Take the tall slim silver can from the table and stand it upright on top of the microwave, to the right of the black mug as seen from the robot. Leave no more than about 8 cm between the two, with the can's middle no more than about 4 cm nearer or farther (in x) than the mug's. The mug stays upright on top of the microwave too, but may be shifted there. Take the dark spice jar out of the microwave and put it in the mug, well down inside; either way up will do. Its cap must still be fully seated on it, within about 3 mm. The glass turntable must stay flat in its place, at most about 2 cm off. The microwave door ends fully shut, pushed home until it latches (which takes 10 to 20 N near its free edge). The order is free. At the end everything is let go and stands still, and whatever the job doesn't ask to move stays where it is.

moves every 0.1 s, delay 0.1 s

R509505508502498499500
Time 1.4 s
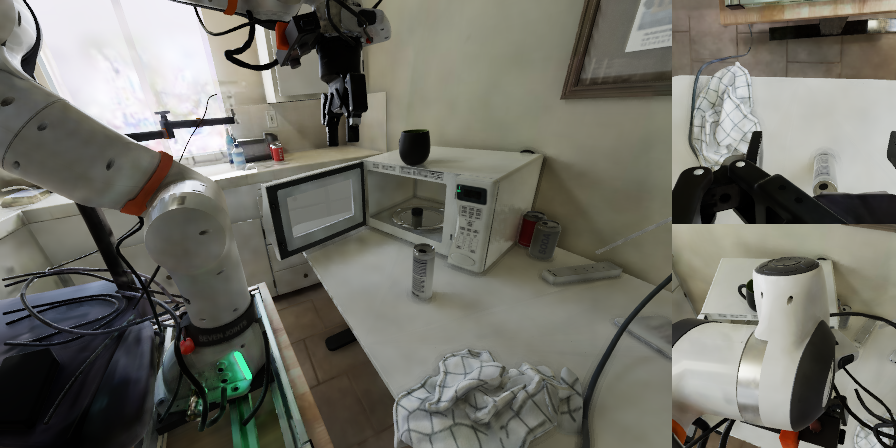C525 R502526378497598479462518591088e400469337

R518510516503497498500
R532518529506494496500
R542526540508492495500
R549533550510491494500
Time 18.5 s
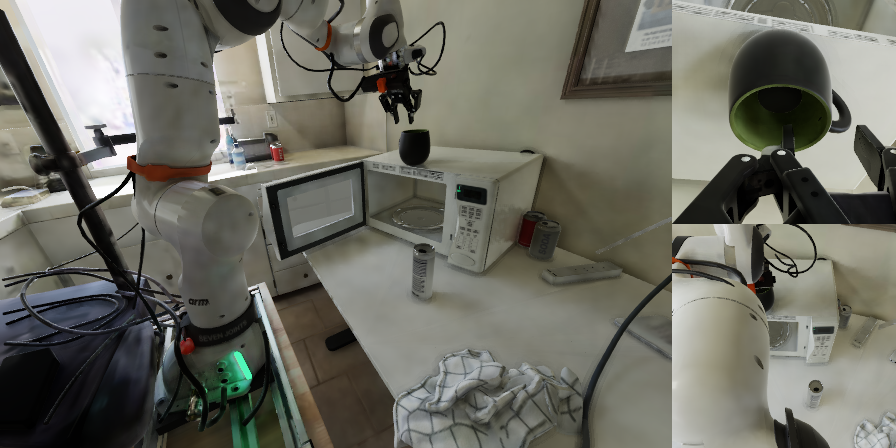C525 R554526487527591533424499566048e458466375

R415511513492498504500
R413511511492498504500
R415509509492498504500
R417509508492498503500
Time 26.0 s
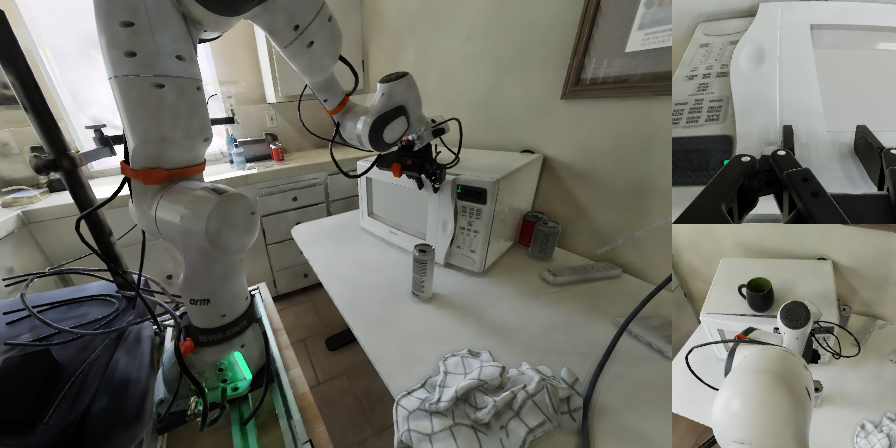C525 R568571442540586532438499578048e458464367

R514496510
R514496509
R513496509
R513496509
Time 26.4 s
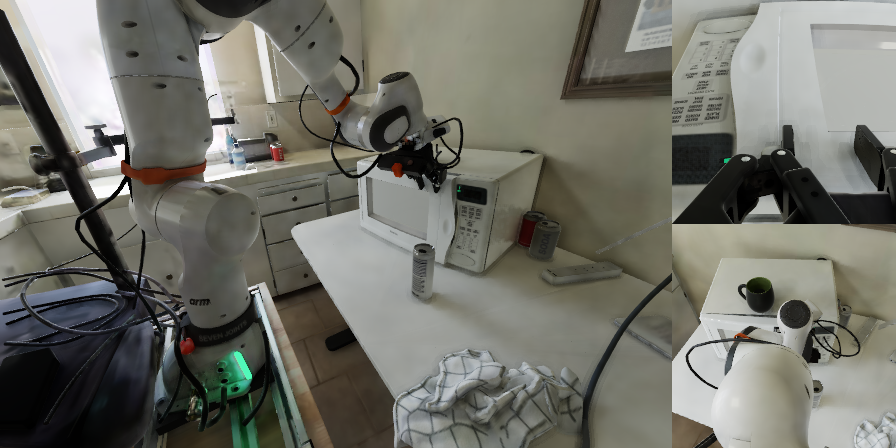C525 R568572443540586532438500578048e459464367

R512496508
R510496507
R509496507
R508496506
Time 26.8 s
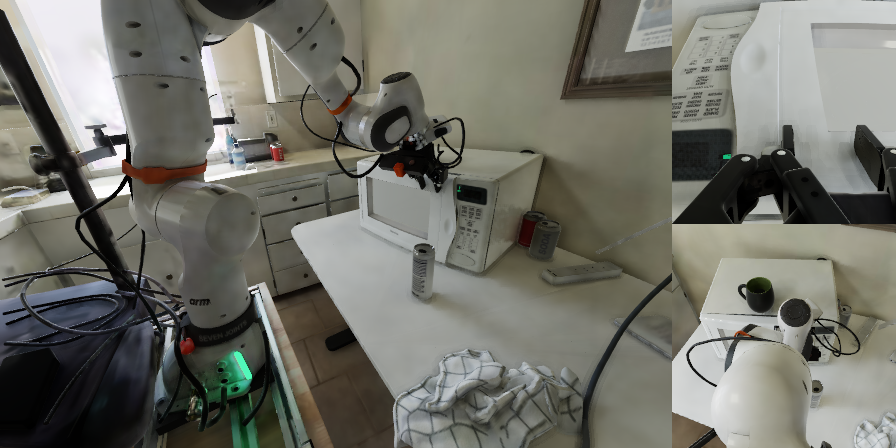C525 R570572444540586532438500578048e459464368

R506496504
R504496503
R501497500
R500498500
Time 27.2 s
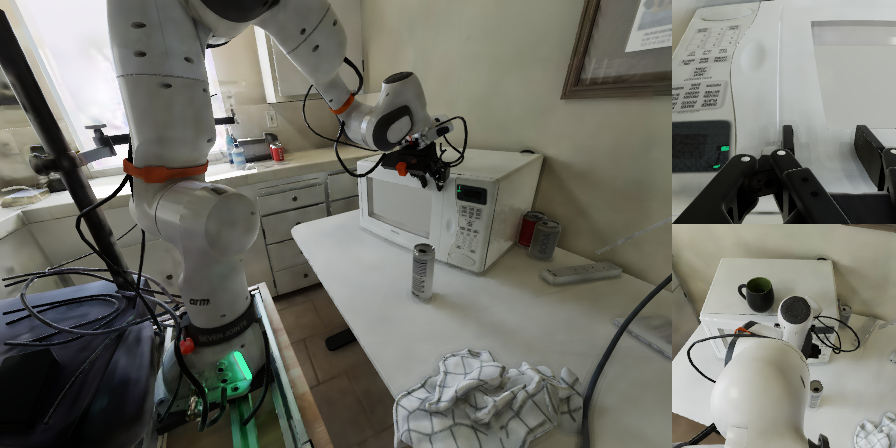C525 R571571445540586532437500578048e460465369

R500498500
R500498500
R500498500
R500498500
R500498500
R500498500
R500498500
R500498500
R493498488501500499540
R485499476501500499540
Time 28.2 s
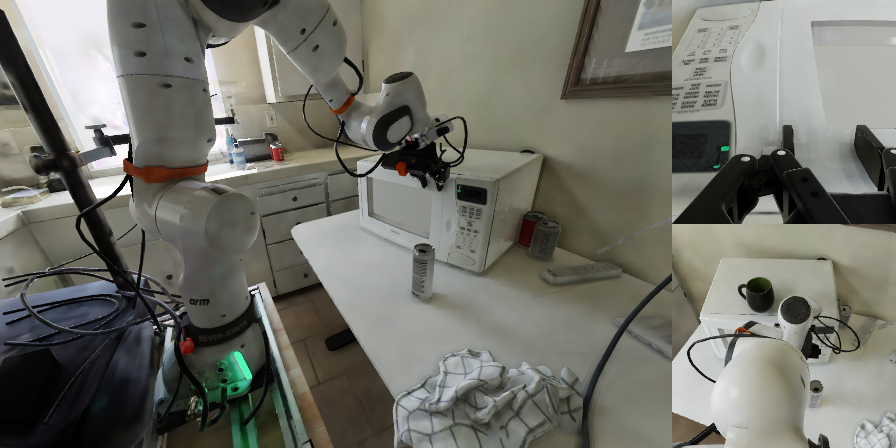C525 R571571445540586532437500578051e460465369

R471504456499503502537
R456510437497505505527
R441519420495509510519
R430524411494512514509
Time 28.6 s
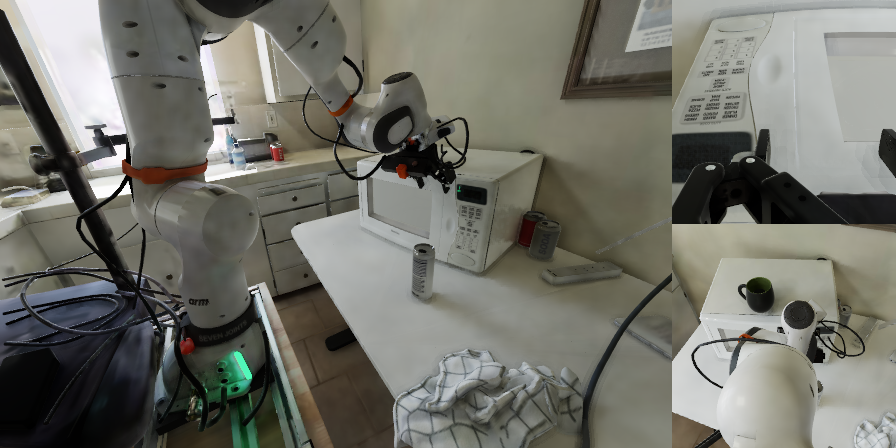C525 R569573435541587528440502580088e458463364

R425527409493514516500
R423528412493514517500
R428525422494513515500
R432523432495511514500
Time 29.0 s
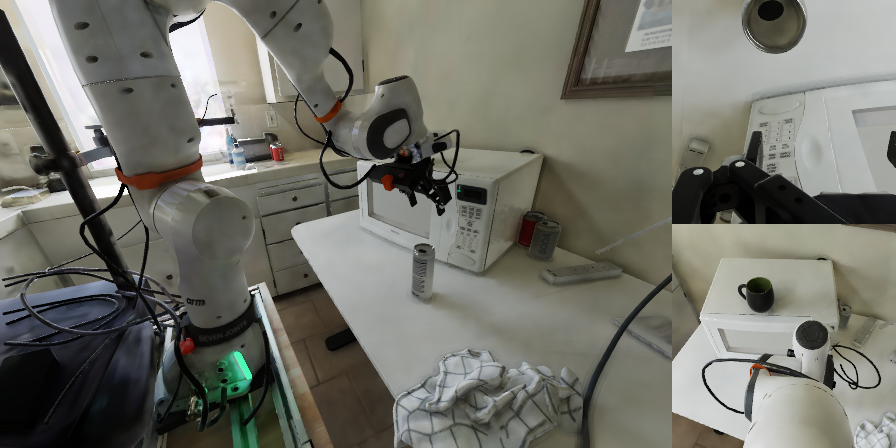C525 R555581411531594517450501587088e451460353

R441518446496509511500
R448515456496508509500
R458511470497506506500
R466507481498504504500
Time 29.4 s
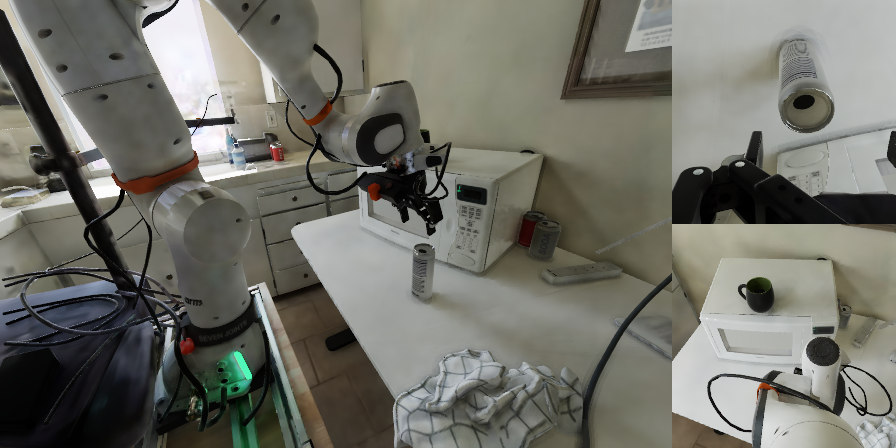C525 R546585399524596511457500590088e446460347

R471505488499502503500
R474505490499502503500
R475505490499502502500
R475505490499502502500
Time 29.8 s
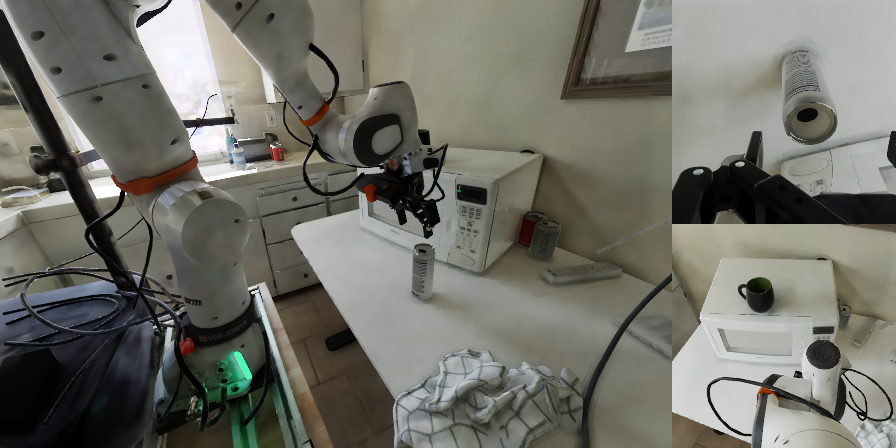C525 R545585399523597510457500590088e444460345

R477503491
R482501493
R489499496
R495499498
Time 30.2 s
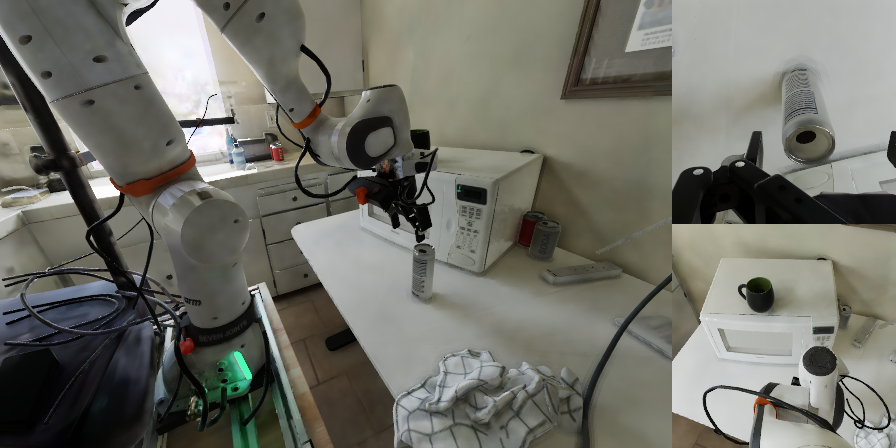C525 R539586396522597510459500591088e441460343

hold
R502501501
R504502501
R504502501
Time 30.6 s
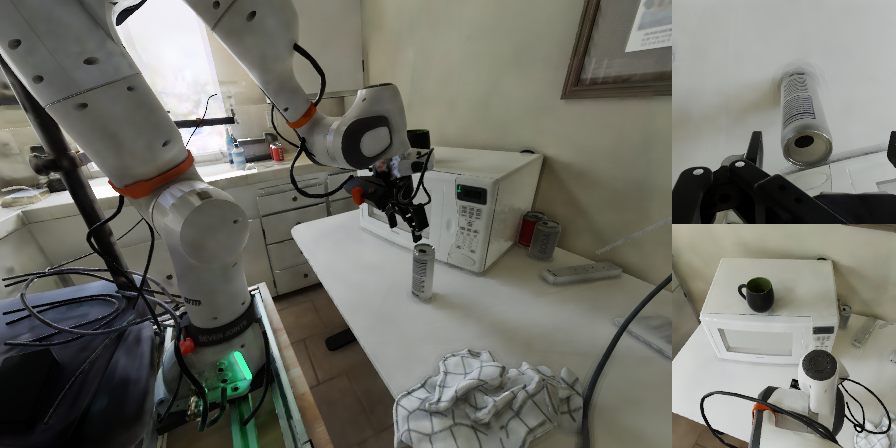C525 R538586396522597510459500591088e440460342

R504502501
R504502501
R504502501
R504502501
R504501501
R503501501
R502500501
hold
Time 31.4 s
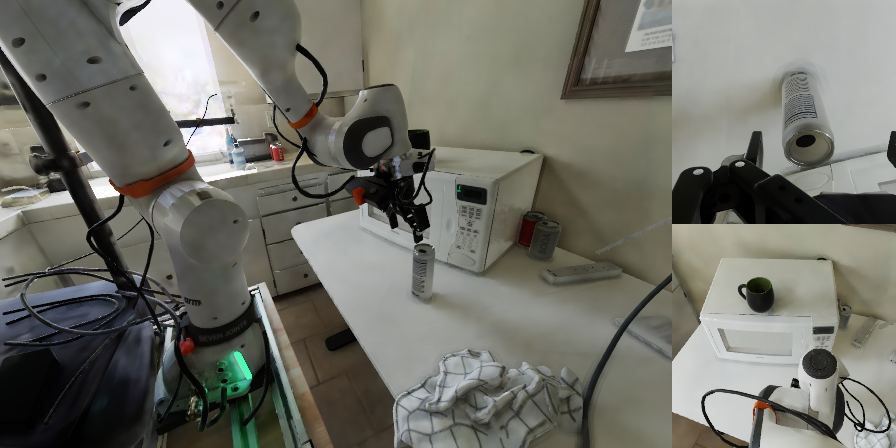C525 R539586396522597509459500591088e441460342

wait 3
R505509503
R511518506
R518528508
R522535511
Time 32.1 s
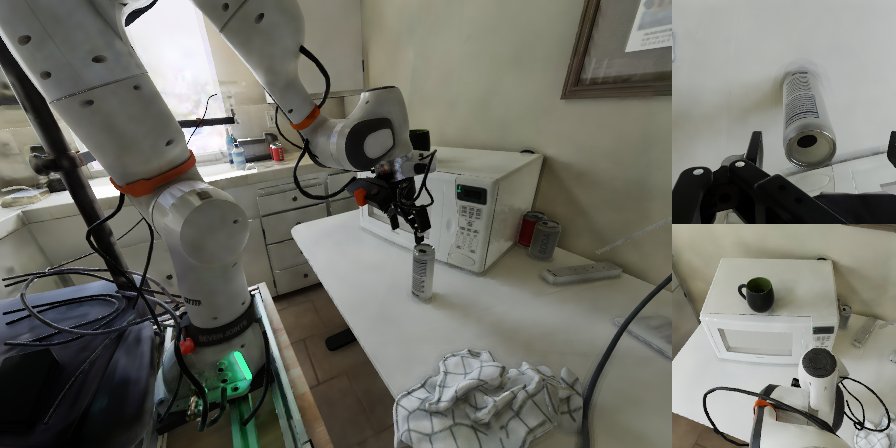C525 R541588397522597509459501591088e444460346

R524536511
R525535511
R524531509
R522527508
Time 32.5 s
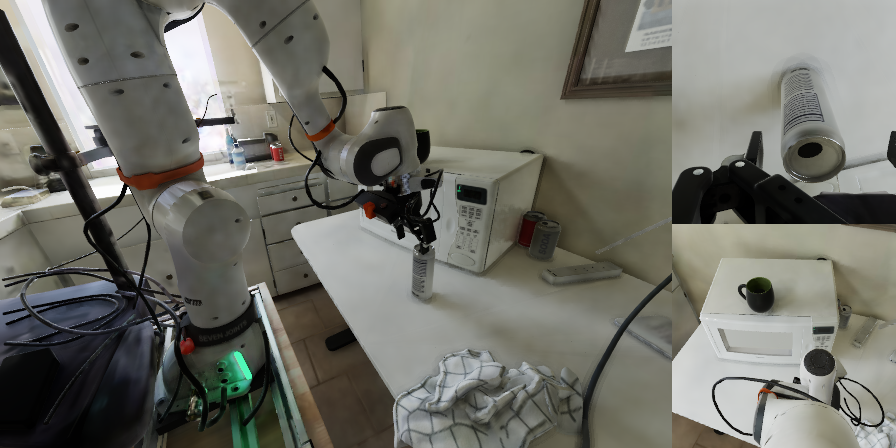C525 R546598400521597509459500591088e453461355

R519522506
R517518505
R514513504
R512510503
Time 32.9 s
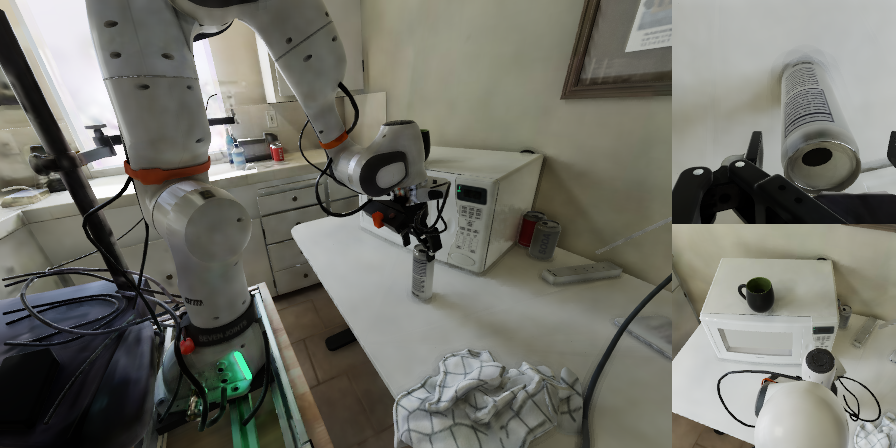C525 R550604401521597509459500591088e460463361

R508506503
R506503503
R504501503
R503500503
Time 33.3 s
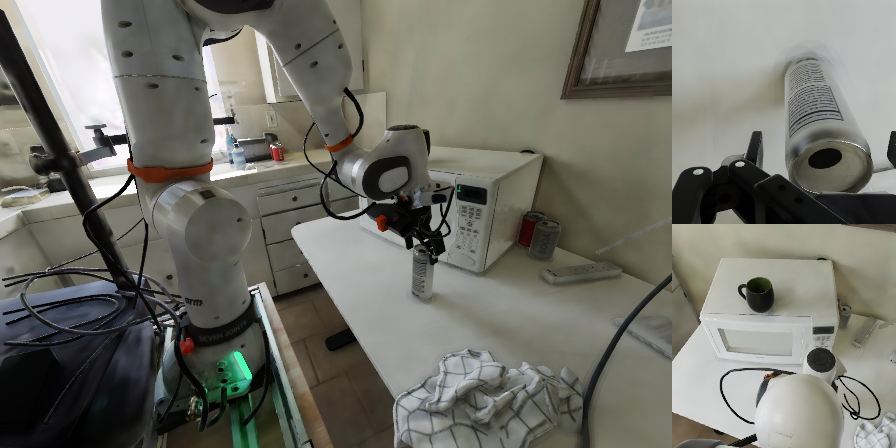C525 R551606401521597508459501591088e462464364

R502499502
R502499502
hold
hold
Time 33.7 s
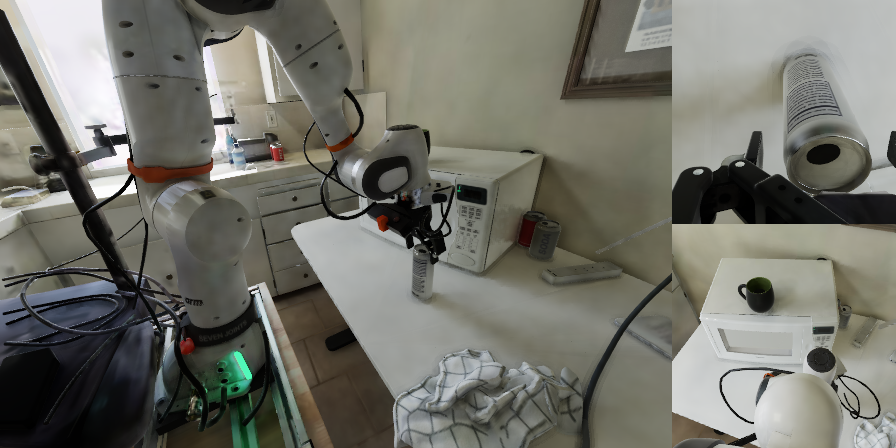C525 R552605402522597510459500591088e462464364

hold
R500501498
R499500498
R499500498
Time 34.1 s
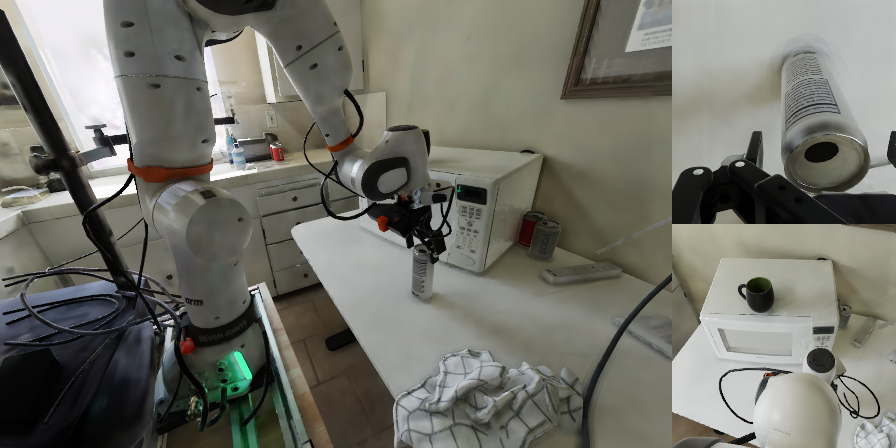C525 R552606402522597510459500591088e462464364

hold
hold
hold
hold
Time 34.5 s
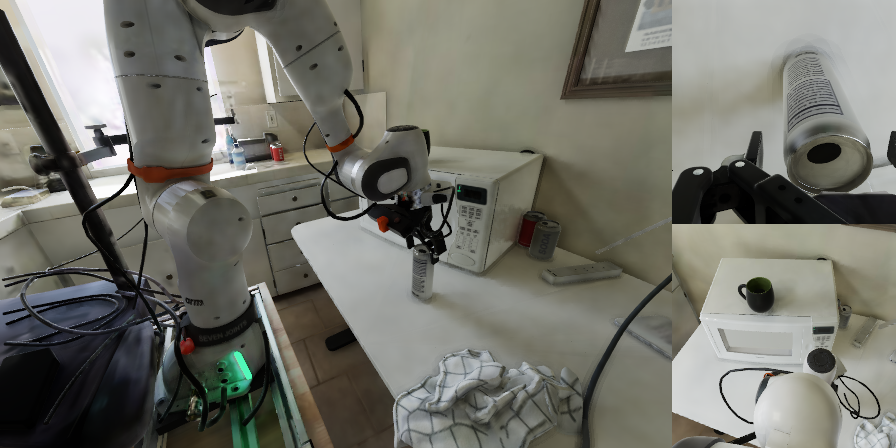C525 R552606402522597510459500591088e462464364

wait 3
R500499500500500500460
R500498500500500500460
R500499500500500500460
R500499500500500500460
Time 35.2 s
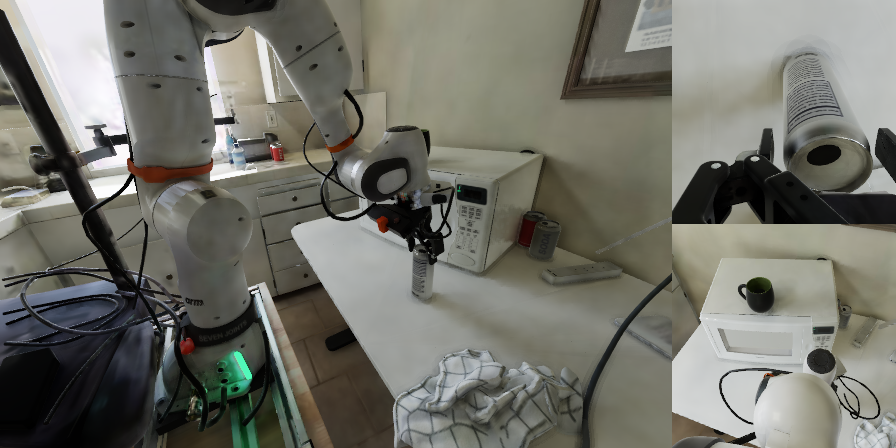C525 R552606402522597510459500591064e462464364

R500499500500500500460
R499499500500500500460
R499499500500500500460
R499500500500500500460
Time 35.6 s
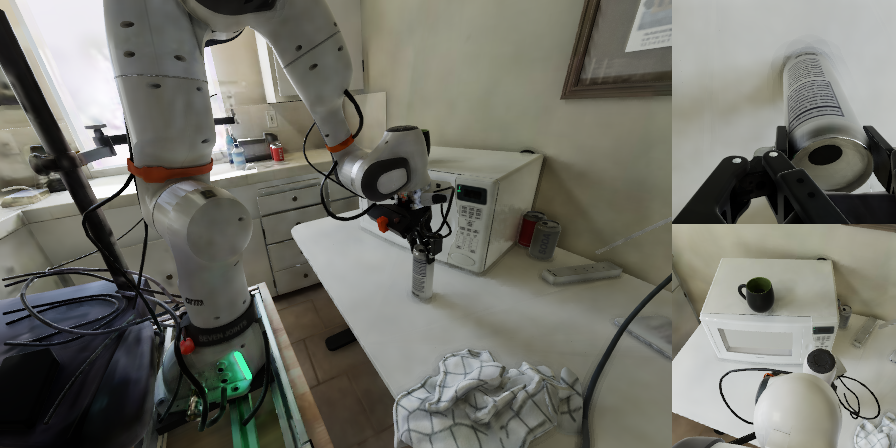C525 R552606402522597510459500591056e462464364

R499490500500500500460
R499481500
R498462501
R494447503501500502490
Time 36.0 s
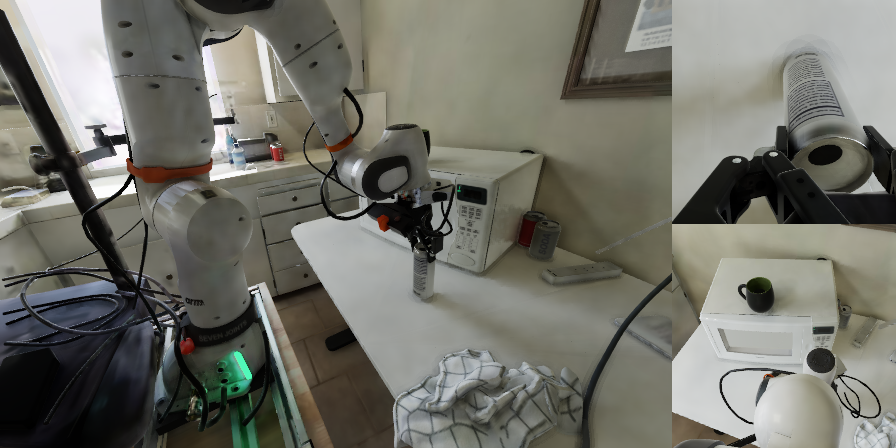C525 R553603402524597510458501591056e460463361

R489428507501498502490
R486414511501496502490
R484406514500495501490
R481403516500494501490
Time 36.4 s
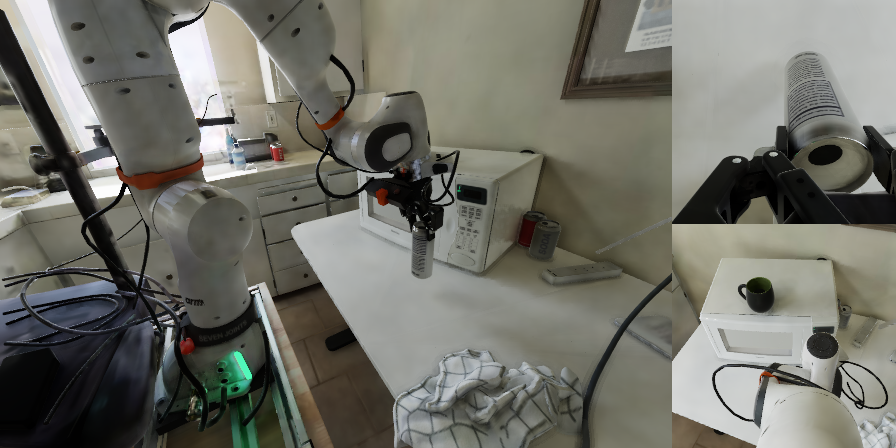C525 R551583405522597512454500589056e449460350

R480404517499494501490
R480406516499493501490
R482408516498493501490
R483409516498493501490
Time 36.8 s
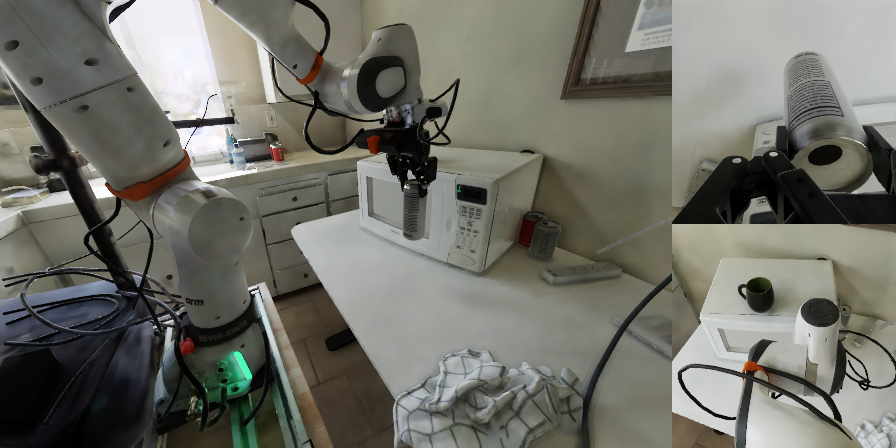C525 R545555410521597515447499585056e437460339

R487411519498492501490
R490413522498492501490
R502426532498493501490
R512439541498494502490
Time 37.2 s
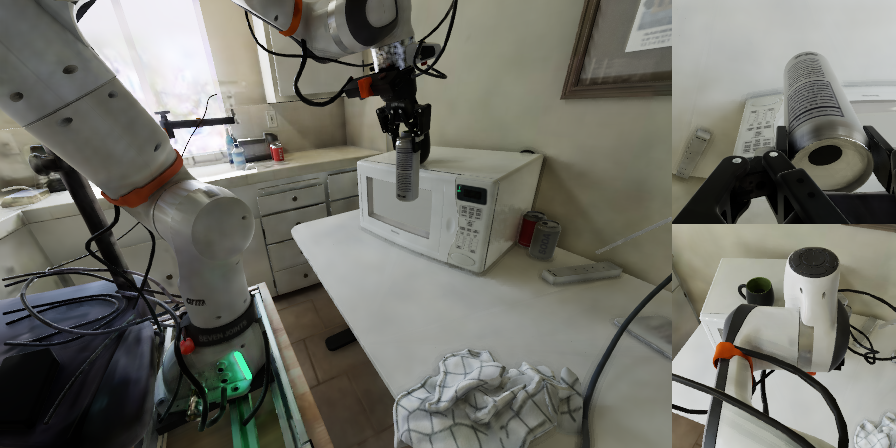C525 R542529415522596516442500581056e433461335

R531461554498495502490
R547480565497496503490
R561497574496498504490
R569507579496499504490
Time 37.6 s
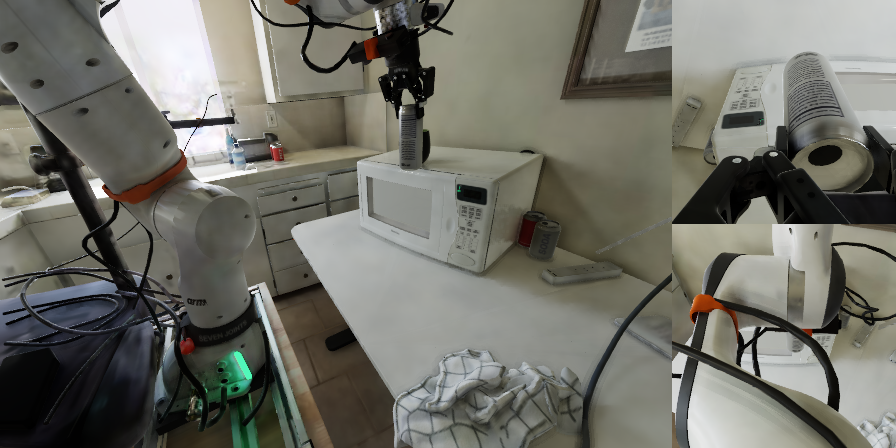C525 R550517428522596518439499579056e441460345

R571510579496499504490
R570510577496499504490
R562508568497499503490
R557506560498499503490
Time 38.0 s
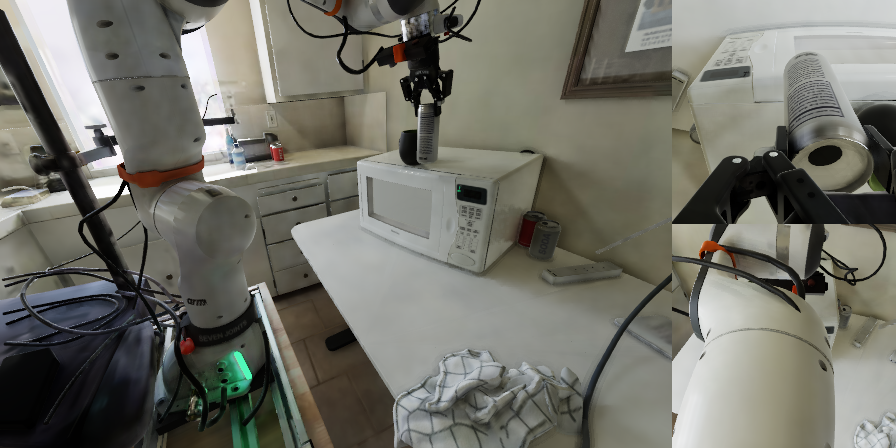C525 R568519447522596516439500579056e457464365

R546505548498499503490
R538505540499499503490
R525504528499498503490
R515504519499498503490
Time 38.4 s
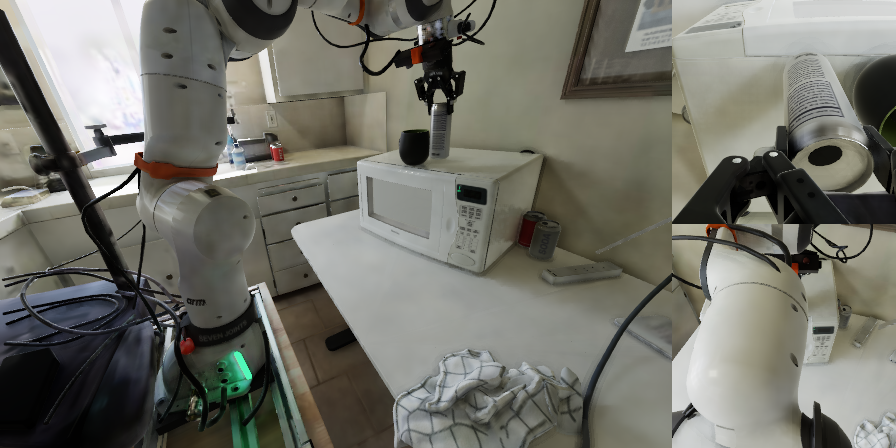C525 R579520458522596515439501579056e468470377

R508505513499498503490
R503505509500499503490
R501505508500499504490
R501507507500499504490
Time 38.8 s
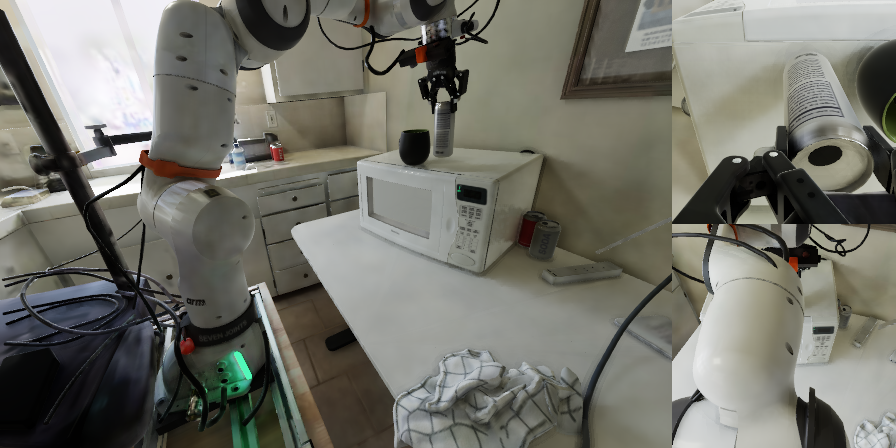C525 R581519459522597514439502579056e472473381

R502506507500499503490
R503505506
R501502504
R499500502
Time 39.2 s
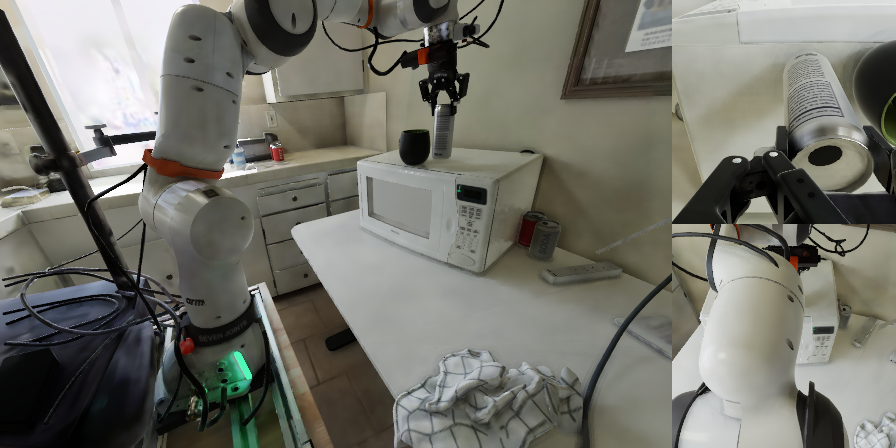C525 R582522461519597514438500579056e474475382

R498498500
R498497499
R498498499
R498499498
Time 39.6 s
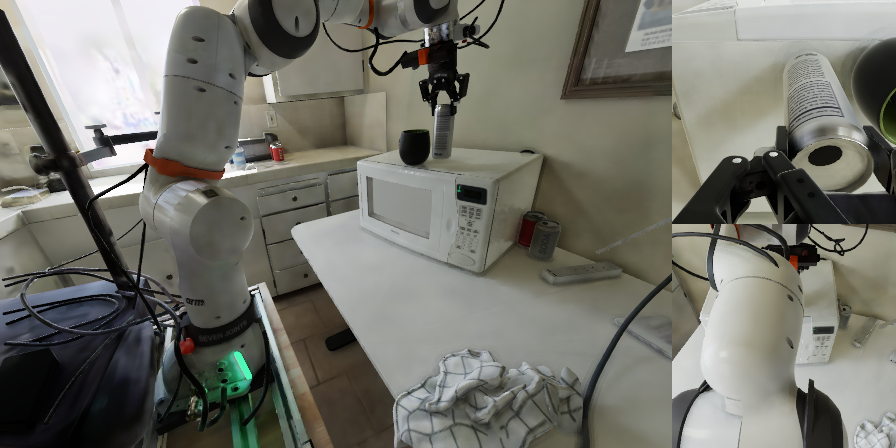C525 R582521461519597514438500579056e474476382

R498500498
R498500498
R498500498
R498500499
R498500499
R496507503
R494513508
R494518509
R496521509
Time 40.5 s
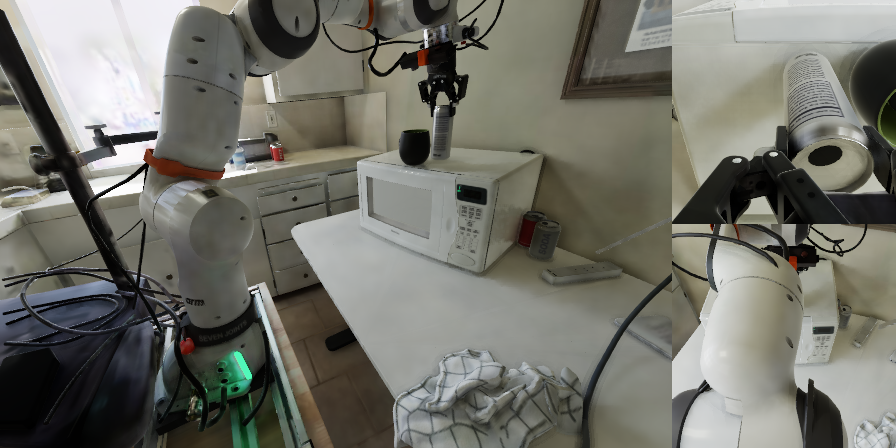C525 R580523462517597514437500578056e474476383

R499519507
R501517505
R502513504501501498490
R502510503501501497490
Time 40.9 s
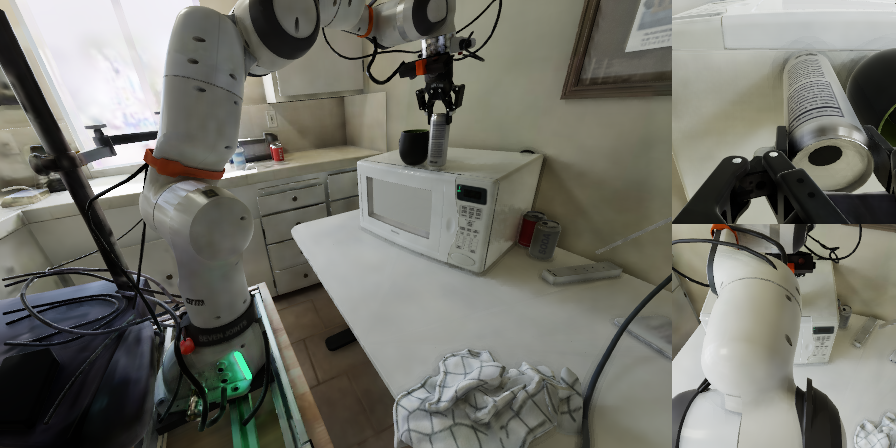C525 R580529463516598514437500578056e474476383

R502506503501501497490
R501503503501501497490
R501501503501501497490
R501501503
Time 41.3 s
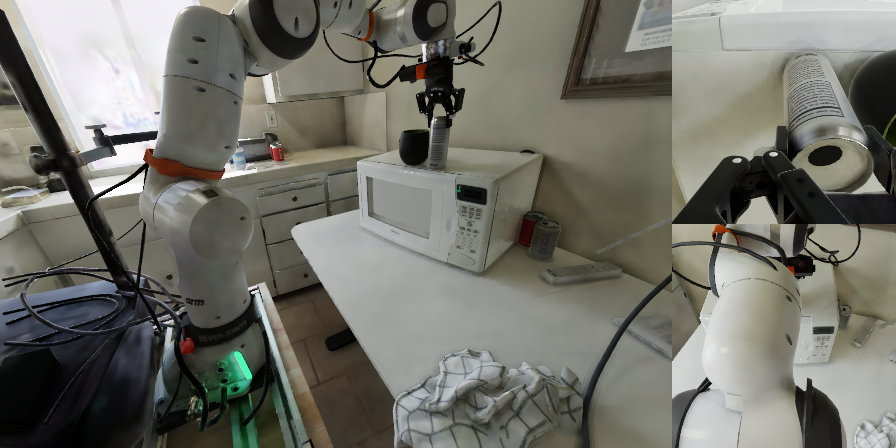C525 R580530463517598514437499578056e474476383

R501501503
R501501503
hold
hold
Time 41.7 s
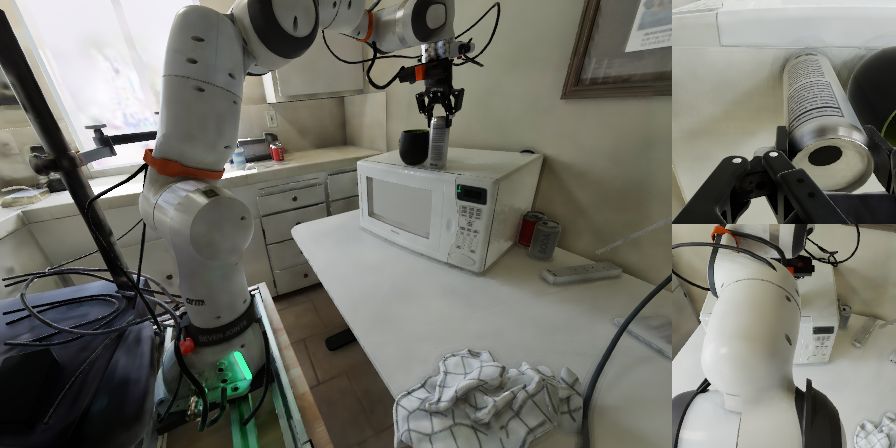C525 R580530464518597515437499578056e473475383

R501501498
R501501497
R502501497
R502501497
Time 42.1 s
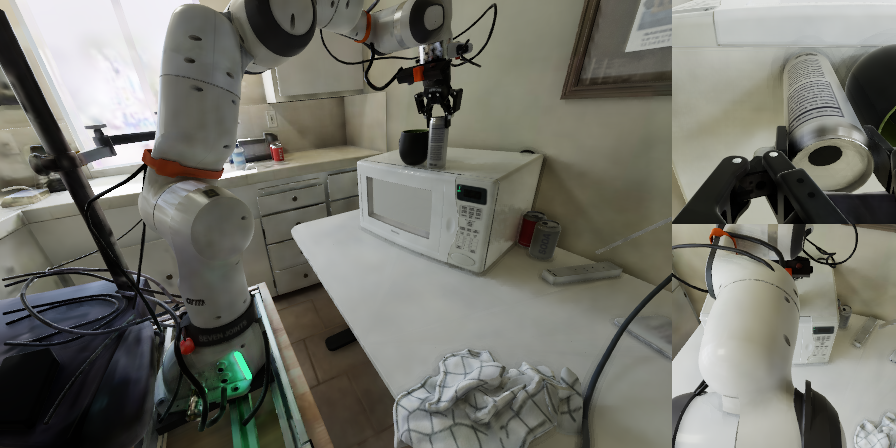C525 R580530464519597515438500578056e473475382

R502501498
hold
hold
hold
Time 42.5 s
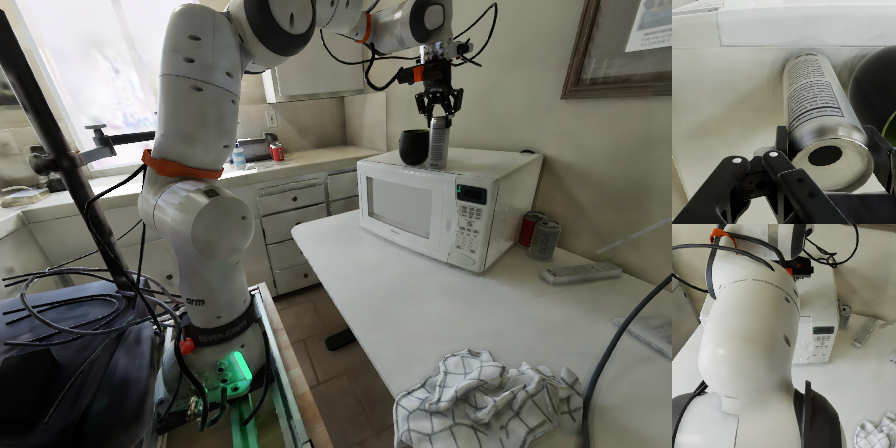C525 R580530464519597515438500578056e472475382

hold
R500500500500500501532
R500500500500500501532
R500500500500500501532
R500500501500500501524
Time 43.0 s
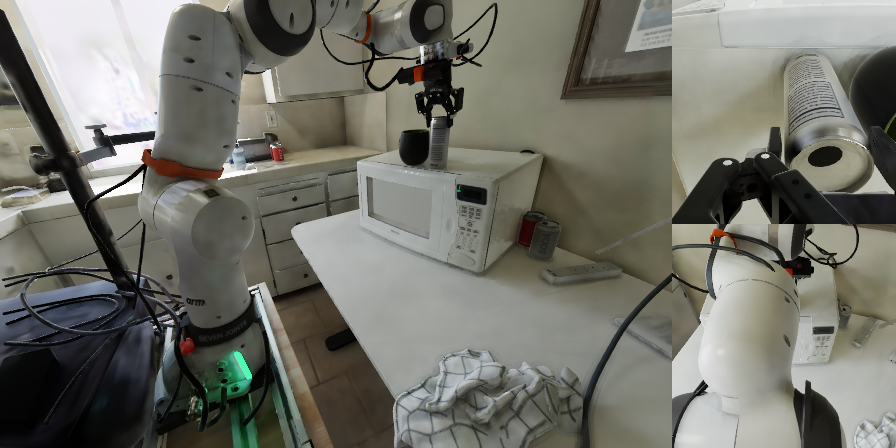C525 R580530463519597515438500578074e472475382

R500499502500500500514
R500498502500500500505
R498489500
R496479498
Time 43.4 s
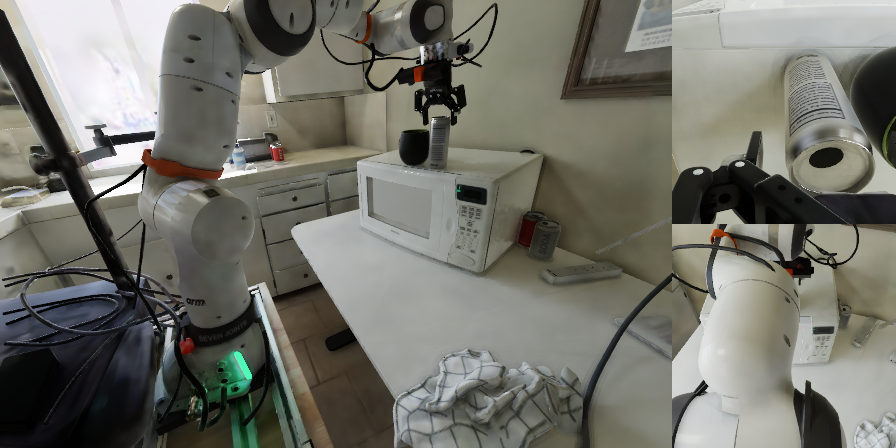C525 R580530463519597515438501578088e472474382

R492460495
R489444492
R487435490
R487433488
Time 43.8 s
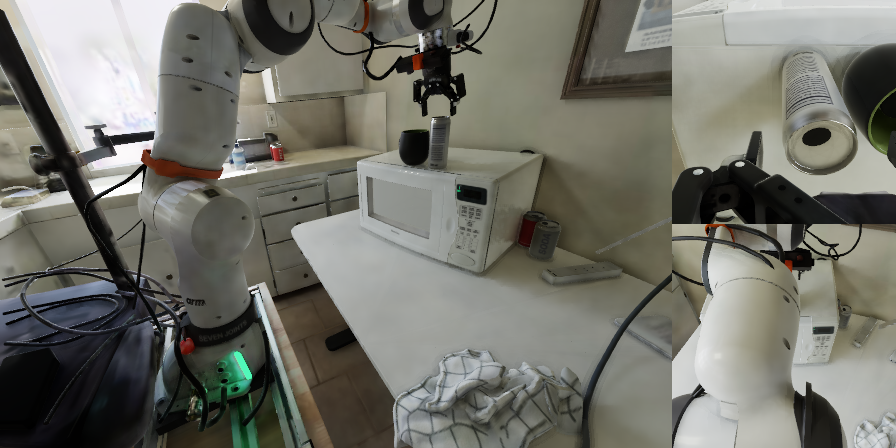C525 R578519462519597515438500578088e472474381

R490443489
R494455491
R499473494
R502487497
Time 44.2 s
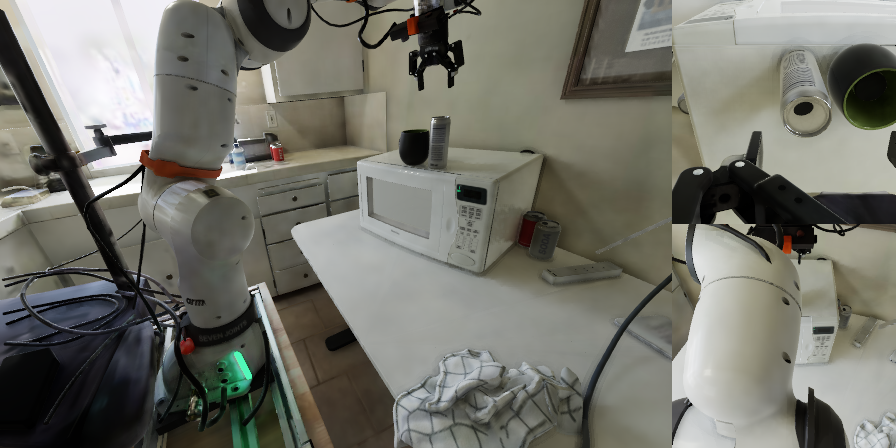C525 R574503460519597515438500578088e471473380

R504497499
R505501500
R505501501
R505500501
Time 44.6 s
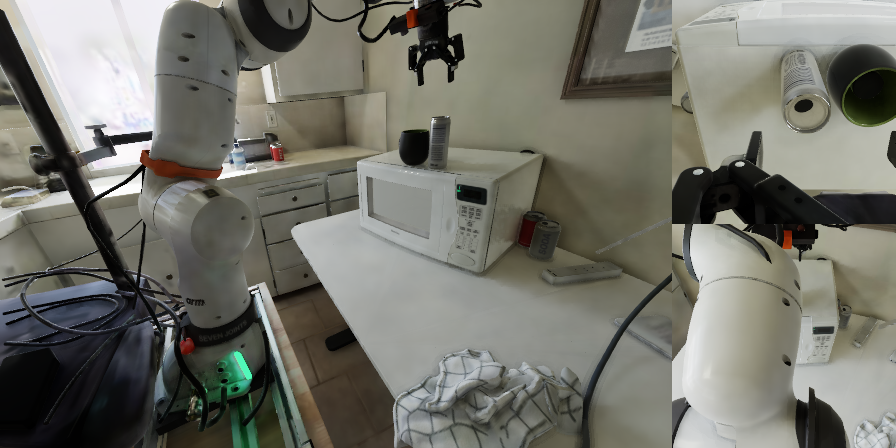C525 R574502459519597515438500578088e472474381

R503499501
R501498501
R499498501
R498499501
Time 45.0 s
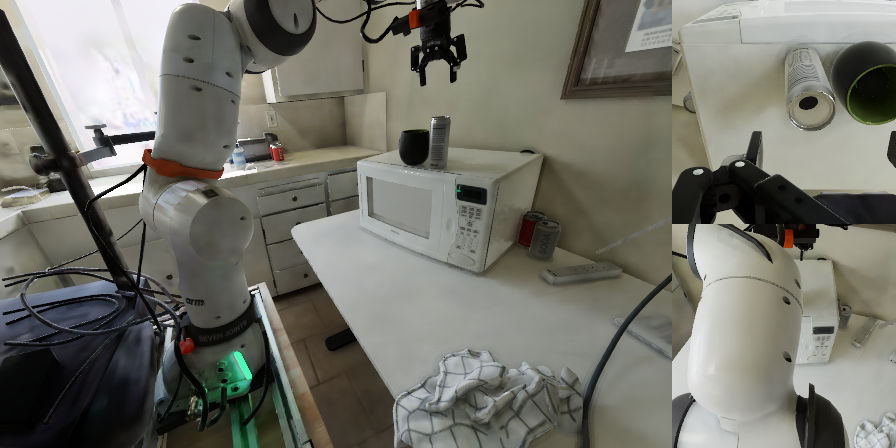C525 R575502459519597514438501579088e473475382

R498499500
hold
hold
hold
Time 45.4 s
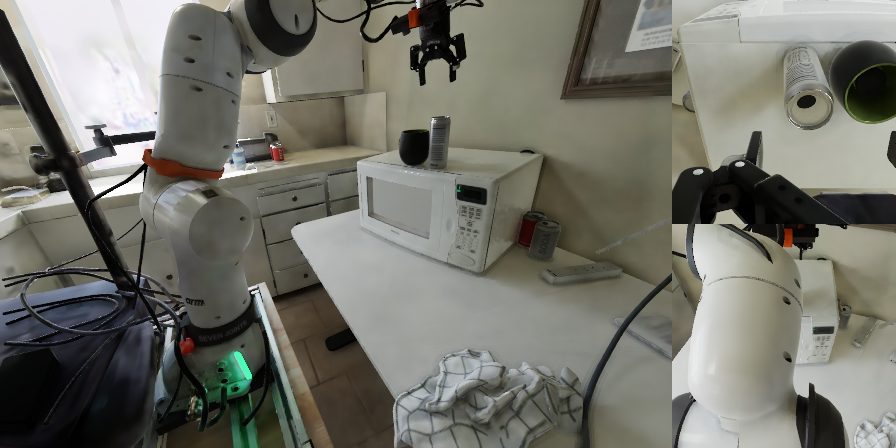C525 R575502460519597515438501578088e473475382

hold
hold
hold
hold
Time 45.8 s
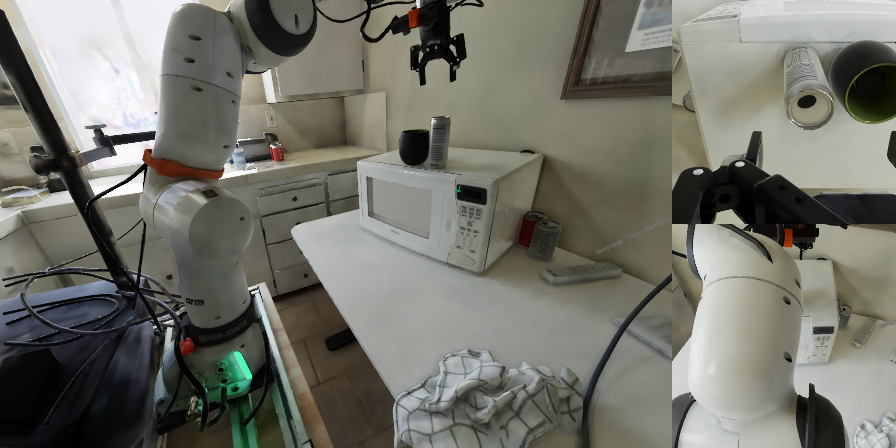C525 R575502460519597515438501578088e473475382

hold
hold
hold
hold
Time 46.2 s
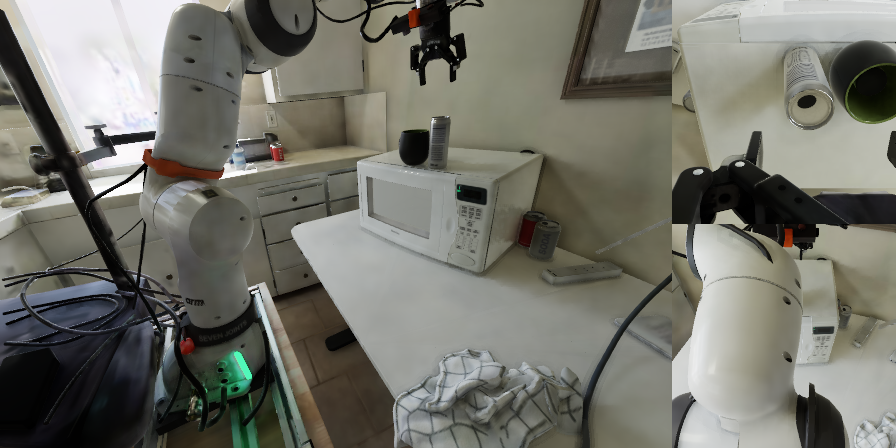C525 R575502460519597515438501578088e473475382

hold
hold
hold
hold
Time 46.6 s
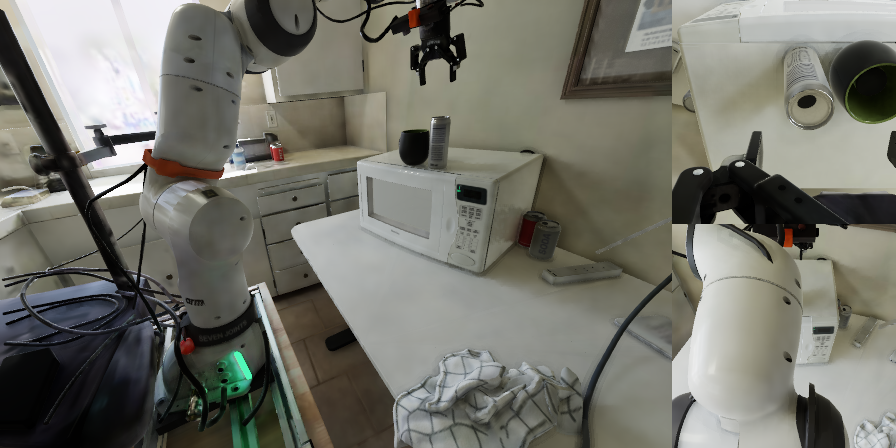C525 R575502460519597515438501578088e473475382

done
